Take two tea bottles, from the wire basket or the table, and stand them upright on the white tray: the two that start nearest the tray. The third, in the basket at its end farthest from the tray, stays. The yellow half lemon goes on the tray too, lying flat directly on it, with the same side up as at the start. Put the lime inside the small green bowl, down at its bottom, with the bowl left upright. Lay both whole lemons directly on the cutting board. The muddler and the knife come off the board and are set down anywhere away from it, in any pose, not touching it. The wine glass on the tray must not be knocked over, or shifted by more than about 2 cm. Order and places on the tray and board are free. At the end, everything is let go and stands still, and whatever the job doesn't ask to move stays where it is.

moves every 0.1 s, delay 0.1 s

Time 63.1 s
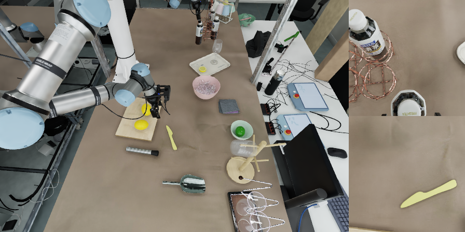C554 R478709405520598498490500401087 L559707650529596497490500401063

L506516501
L503509501501500500460
L502505501501500500460
L501503501501500500460
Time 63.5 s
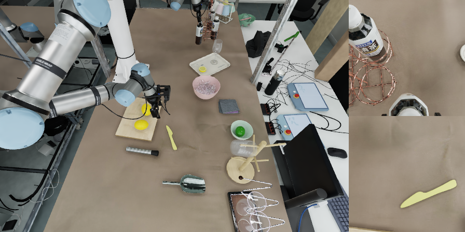C554 R478709405520598498490500401087 L560710650529596497490500401063

L501502501
L500501501500500500463
L500500500500500500479
L499500500500500500479
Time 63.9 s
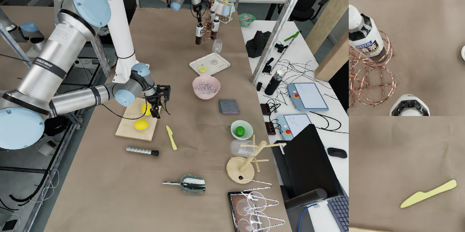C554 R478709405520598498490500401087 L561711650530595497490500401033

L499500500500500500479
L499495500
L499489500
L499473500
L499458499
L500449491
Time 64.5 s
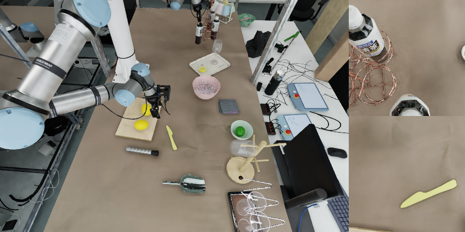C554 R478709405520598498490500401087 L560708650529596498490501401033

L500447483
L501457464
L502467449
L503479428
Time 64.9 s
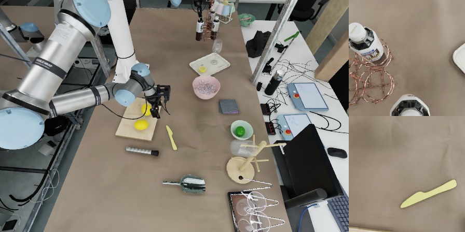C554 R478709405520598498490500401087 L561697645529596498490501401033

L504489411
L504495399
L505498391
L505500388
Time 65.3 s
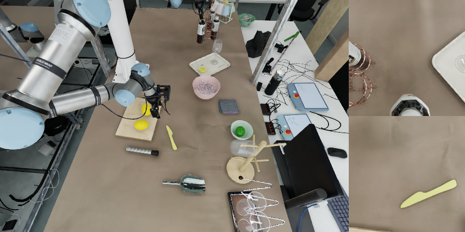C554 R478709405520598498490500401087 L561695627529596497490501401033

L505500386
L505500386
L505501387
L504504398
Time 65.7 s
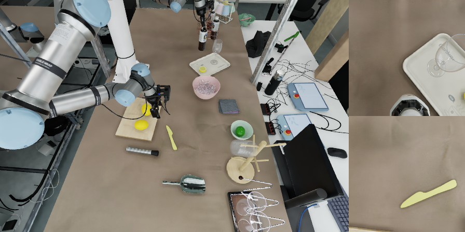C554 R478709405520598498490500401087 L562695597529596498490501401033

L503507409
L502517429
L502526447
L501532466
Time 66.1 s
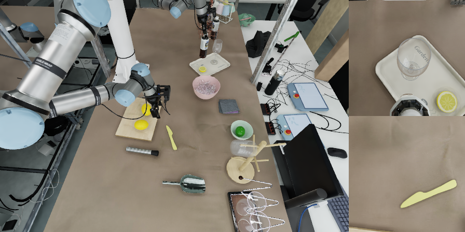C554 R478709405520598498490500401087 L562698578529596498490501401033

L501535479
L500531488
L500526494
L500517497
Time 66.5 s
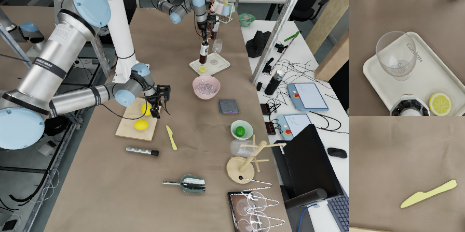C554 R478709405520598498490500401087 L562706571529596498490501401033

L500511499
L501506500500500500527
L501502500500500500527
L501501500500500500527
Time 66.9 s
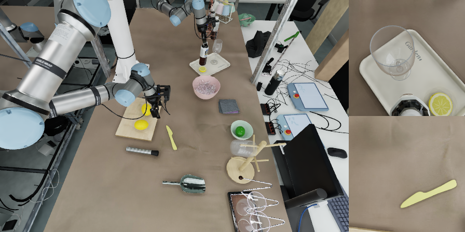C554 R478709405520598498490500401087 L563709571529596497490501401033

L500500501500500500527
L500499500499500500520
hold
hold
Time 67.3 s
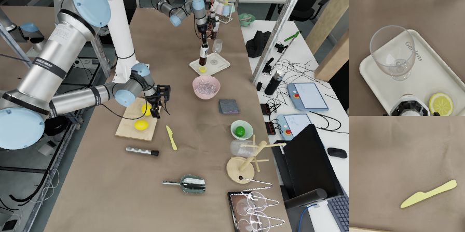C554 R478709405520598498490500401087 L563709571529596497490500401060

hold
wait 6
L499494500
L499487500
L499473504
